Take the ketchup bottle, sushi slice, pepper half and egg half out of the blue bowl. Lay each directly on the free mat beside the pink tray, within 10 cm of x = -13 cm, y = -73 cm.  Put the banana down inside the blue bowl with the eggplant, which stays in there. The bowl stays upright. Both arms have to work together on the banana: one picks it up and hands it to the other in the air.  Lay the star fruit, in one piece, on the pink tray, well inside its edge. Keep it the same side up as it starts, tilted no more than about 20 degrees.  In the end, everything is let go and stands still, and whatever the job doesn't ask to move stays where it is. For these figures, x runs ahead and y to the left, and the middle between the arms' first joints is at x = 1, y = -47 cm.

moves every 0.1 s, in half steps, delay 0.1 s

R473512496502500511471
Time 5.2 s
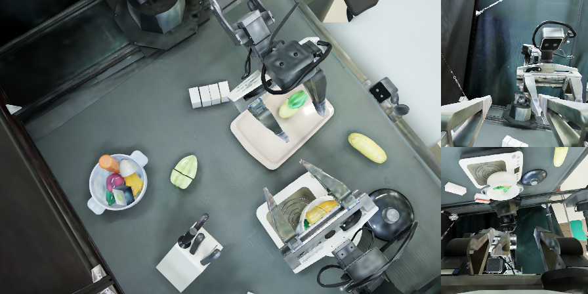C578 R535633284555551433582485556060 L523625266439475575421515441060

R444526492505502523471
R450522491504504518483
R443518491503504520500
R437520492504502522500
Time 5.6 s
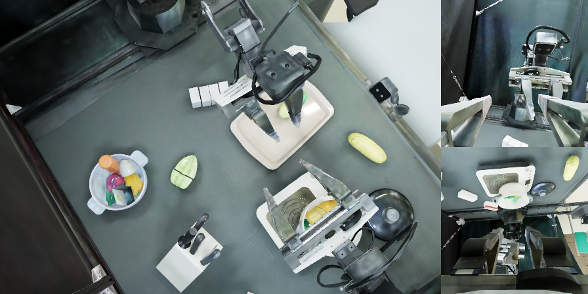C578 R528637283548559435583493555032 L523625266439475575421515441060

R430522492504504525500
R424522490503504527500
R424524493505502528500
R427522492505504528500
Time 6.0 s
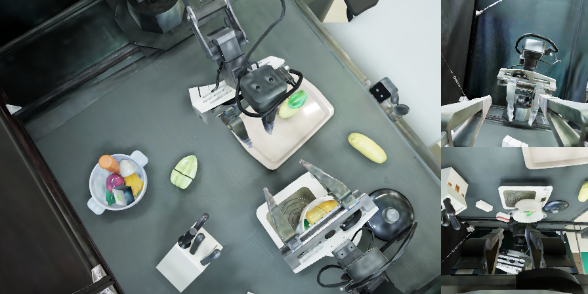C578 R517643281537568437584505555032 L523625266439475575421515441060

R425522491505504528500
R424524490505504528500
R427528489506504526500
R427532489506504529500
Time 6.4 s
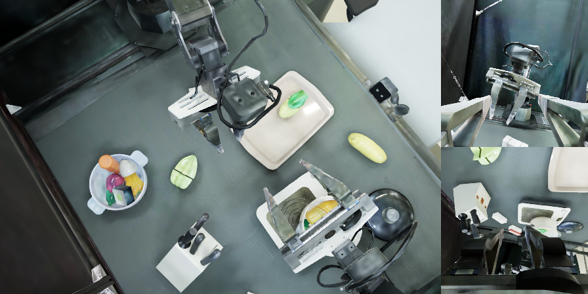C578 R504647280523575438582519553032 L523625266439475575421515441060

R424534490506504529500
R427532489506504529500
R425532488506504529500
R424534490507502532500
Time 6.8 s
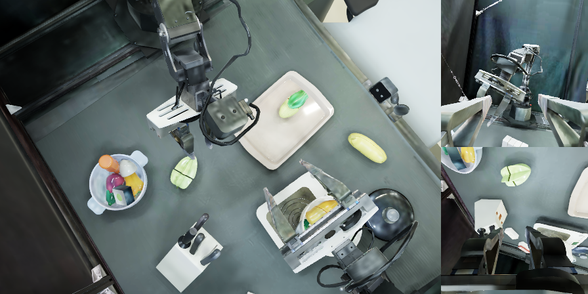C578 R491653278508580440579531553032 L523625266439475575421515441060

R427532492506502529500
R424534493506504529500
R423536491508504530500
R425534491506504529500
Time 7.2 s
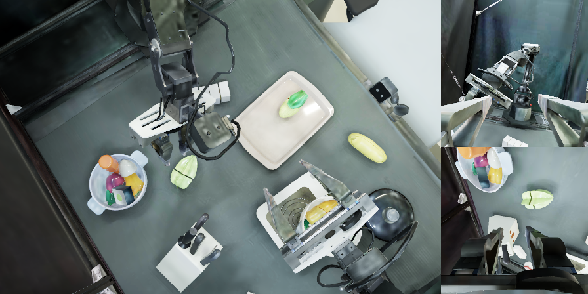C578 R478659276493582443572544554032 L523625266439475575421515441060

R431530493506506526500
R440524494505506521500
R452520495504504518500
R459516495502504514500
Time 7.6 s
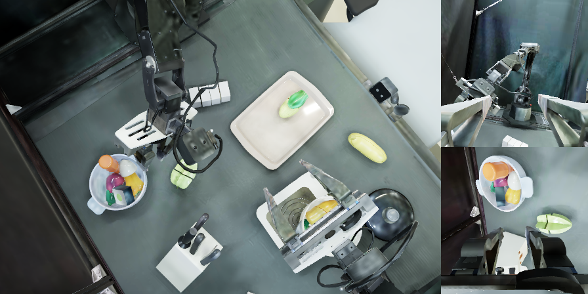C578 R467664274479582446565553554032 L523625266439475575421515441060

R467514498502504511500
R477510501503504507500
R481506499501502506500
R480508500501504506500
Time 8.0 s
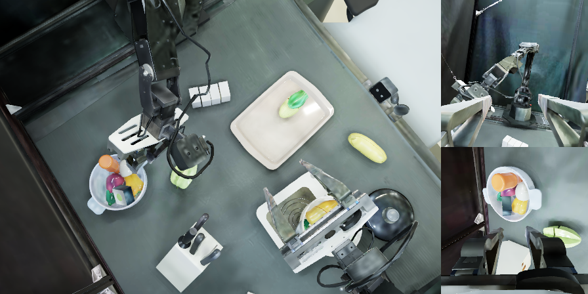C578 R462666274473581448562556555032 L523625266439475575421515441060

R480508500501504506500
R480508500501504506500
R480506500501504506500
R483506500
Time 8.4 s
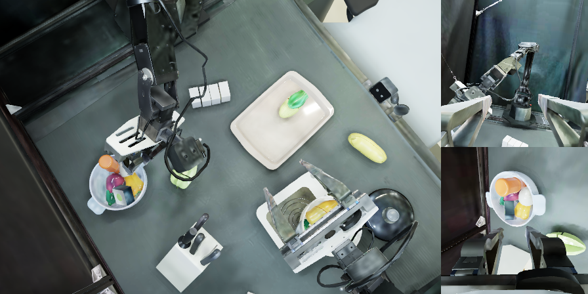C578 R460667273470580448560558555032 L523625266439475575421515441060

R486504502
R492502501
R494500501
hold
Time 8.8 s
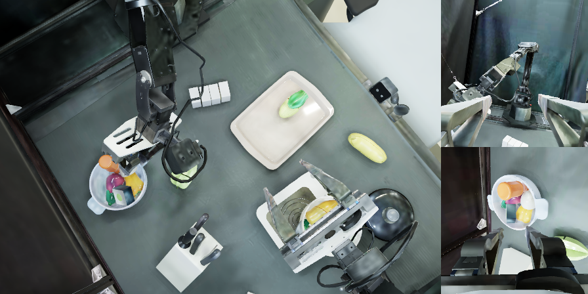C578 R458668273469580449559559555032 L523625266439475575421515441060

hold
hold
hold
hold
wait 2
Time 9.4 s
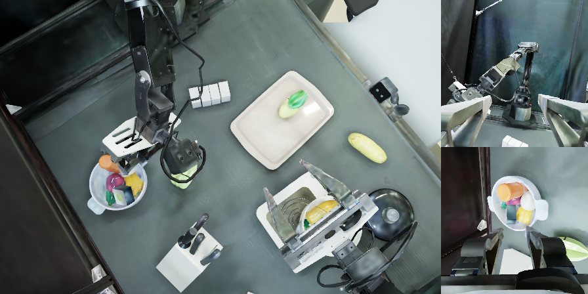C578 R458668273468580449560559555032 L523625266439475575421515441060

hold
R497498490
R492500480497502500500
R487514471
R484526464
R483536461
R480538459
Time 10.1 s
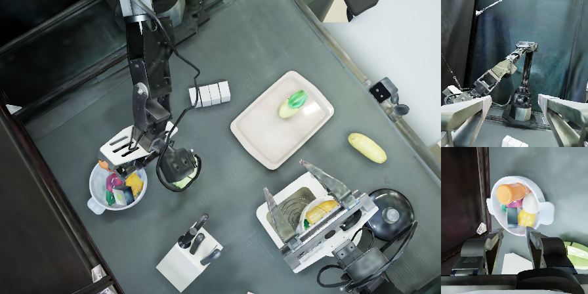C578 R455672270467580449561559554032 L523625266439475575421515441060

R484530464
R488522469
R495512477
R497506480
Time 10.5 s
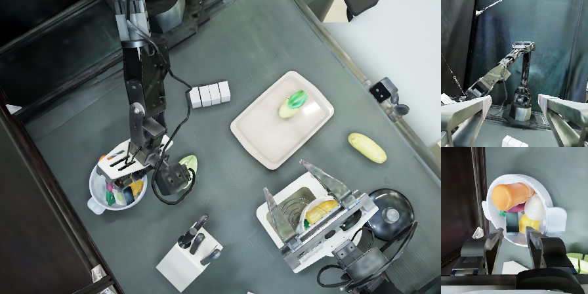C578 R452679265467580449561559554032 L523625266439475575421515441060

R499498484
R498494489
R500492490
R500490490
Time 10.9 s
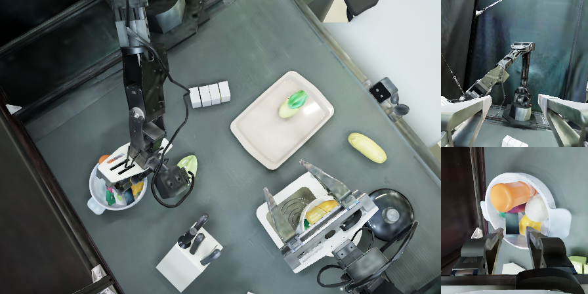C578 R452680264467580449560559554032 L523625266439475575421515441060

R498494489
R498498486
R495500487498500499494
R493500485498500499494
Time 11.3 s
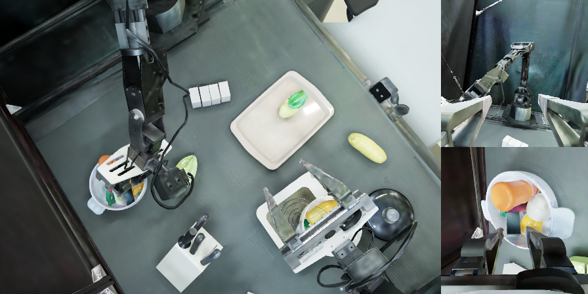C578 R452681263468580449560559554031 L523625266439475575421515441060

R494496488
R497496493
R499496494
R501496496
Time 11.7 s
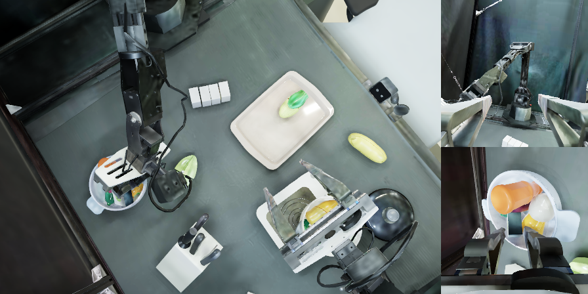C578 R451681262468580449561559553027 L523625266439475575421515441060

R501496496499498502484
R501496496499498502484
R501498496500498500489
R501496496500500500490
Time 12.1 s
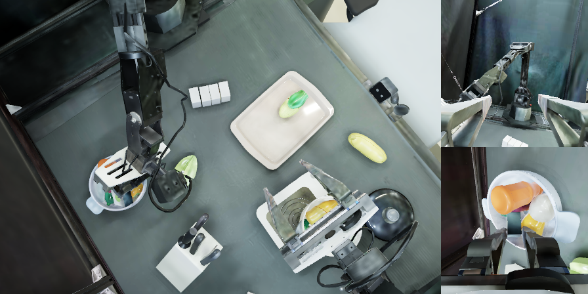C578 R451681262468580449560559553022 L523625266439475575421515441060

R500498497500500500490
R498490499
R498484499497500500490
R495468504
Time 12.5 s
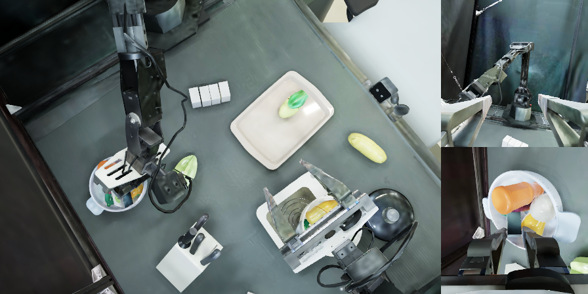C578 R451680262468580449560559554022 L523625266439475575421515441060

R491452509
R489438512
R490436515
R493440510
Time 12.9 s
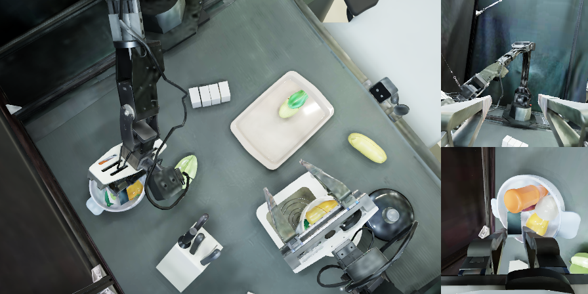C578 R450674263468579449559559554022 L523625266439475575421515441060

R498444503498502499490
R499462502
R500474500
R500484500
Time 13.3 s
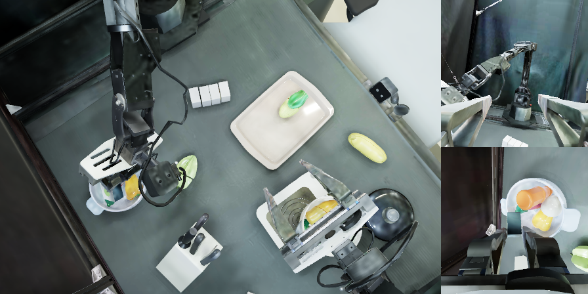C578 R449668264467580449560559554022 L523625266439475575421515441060

R501486498
R500486497
R500486497
R500488500
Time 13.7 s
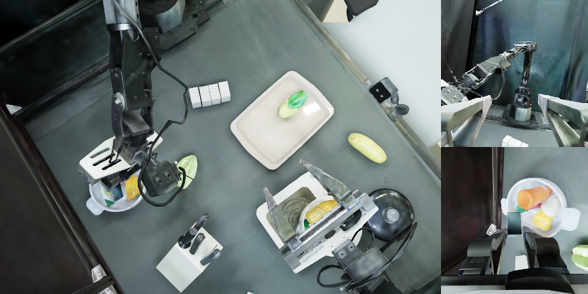C578 R449667264467580449560559554022 L523625266439475575421515441060

R500494500
hold
hold
hold
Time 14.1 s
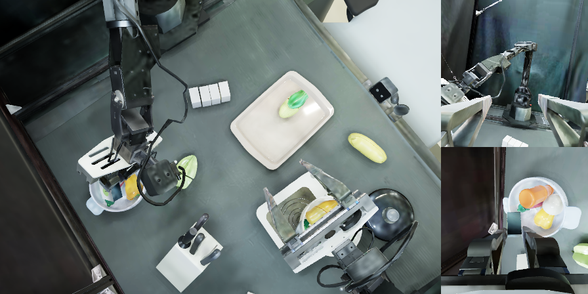C578 R449666264467579449560559553022 L523625266439475575421515441060

R517502524506498502490
R536504550510496503490
R535506547509496504490
R545510554512492504490
R547512565514494505490
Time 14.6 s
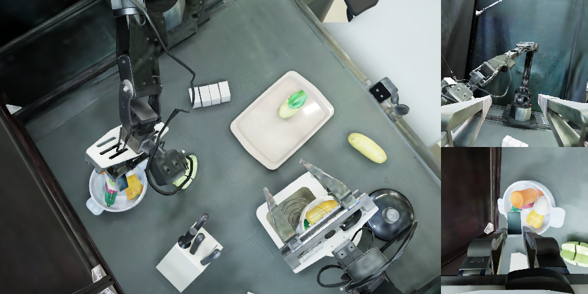C578 R453665270467580451559558556022 L523625266439475575421515441060

R551512573515494506490
R557514575517494507490
R555516578517494507490
R553516577517494507490
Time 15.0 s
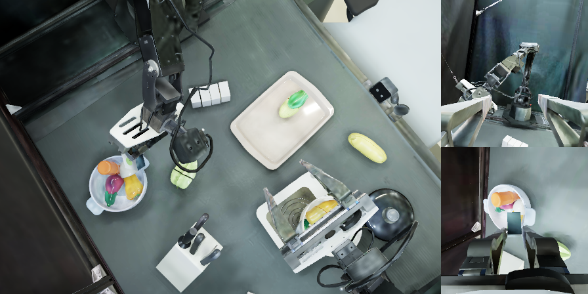C578 R461666281465583456555556562021 L523625266439475575421515441060

R550516578518494506490
R550516578520494507490
R547516578519494508490
R547516578519494508490
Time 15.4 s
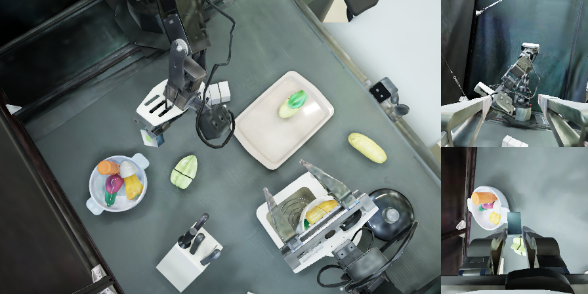C578 R470666293464585462551552568021 L523625266439475575421515441060

R546516580519494508490
R546514580517494510490
R546514580517492510490
R546514580517492510490
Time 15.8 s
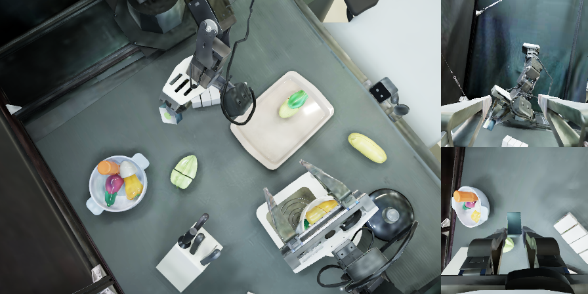C578 R479667305462587469547547574021 L523625266439475575421515441060

R543514577517494510490
R543514577517494510490
R543514577517494510490
R544512576517494510490
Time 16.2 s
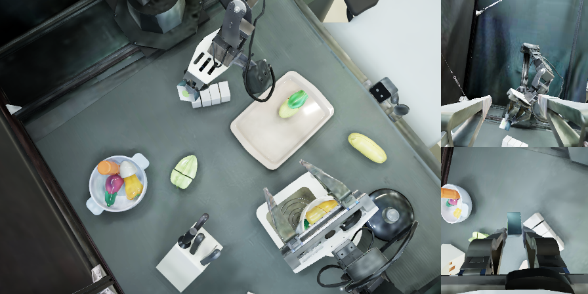C578 R487668317461588475543542580021 L523625266439475575421515441060

R545512574517492510490
R545512574516492512490
R545512574516494512490
R545512574516494512490
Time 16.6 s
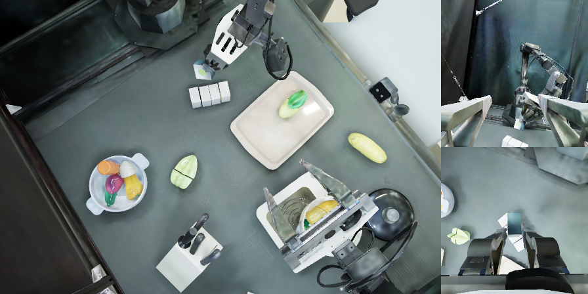C578 R496668330459589481539536585021 L523625266439475575421515441060

R545510574516494512490
R544510573516492512490
R544516573515492513490
R544520573515494513490
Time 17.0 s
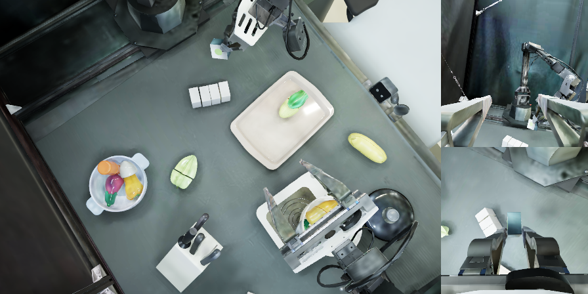C578 R505669342456589488534529589021 L523625266439475575421515441060

R540522571515494513490
R523518546510496510490
R513530529504496508490
R508542523503498507490
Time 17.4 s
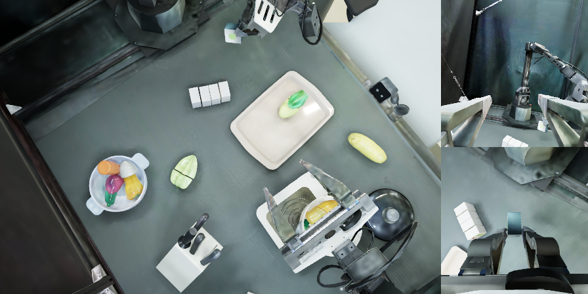C578 R511671351453588493531524592021 L523625266439475575421515441060

R507546522501498506490
R502542521503498507490
R497536518503498507490
R492534514501498508490
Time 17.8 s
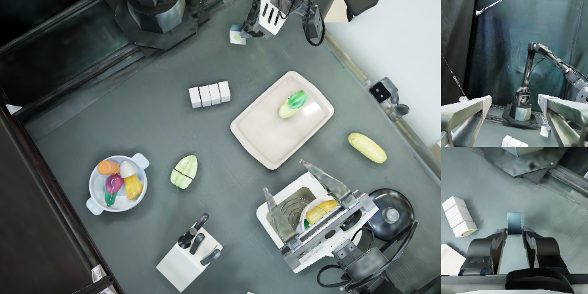C578 R515677354454589493531523592021 L523625266439475575421515441060

R487530511501498508490
R484528508501498508490
R485528507500500507490
R485528507500500507490
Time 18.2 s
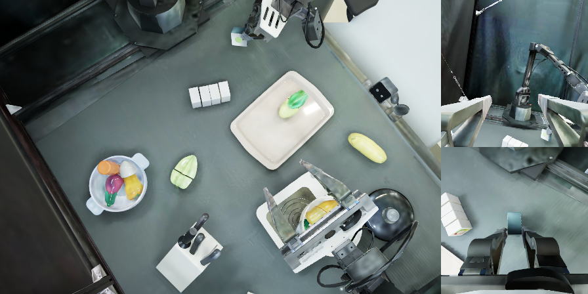C578 R515680354454589494530522593021 L523625266439475575421515441060

R484526508501498508490
R484520508501498508490
R484514508500498510490
R484512508500498510490
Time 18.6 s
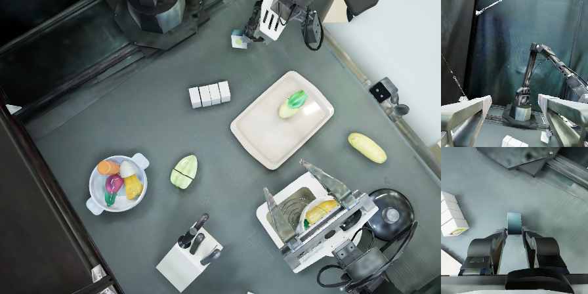C578 R515683354454589494531522592021 L523625266439475575421515441060

R484510508500498507490
R484510508500498507490
R484508508501498508490
R488508506501500506490
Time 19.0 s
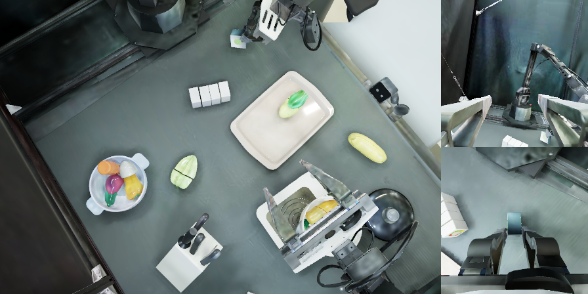C578 R515683355453588494530523593021 L523625266439475575421515441060

R492504501
R494502501
hold
hold
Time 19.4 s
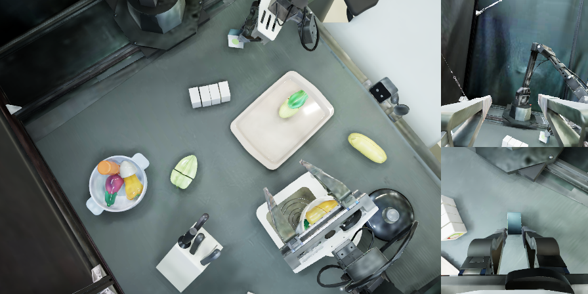C578 R513684355452587494530523593021 L523625266439475575421515441060

hold
R500500500500500500514
R500500500500500500513
R500500500500500500509
hold
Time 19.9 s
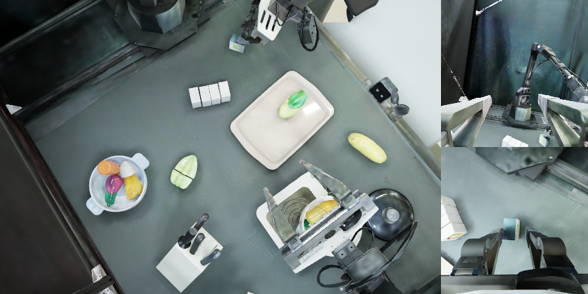C578 R513684355451587494530523593033 L523625266439475575421515441060

hold
hold
R512468501
R522438503
R517414483499502494517
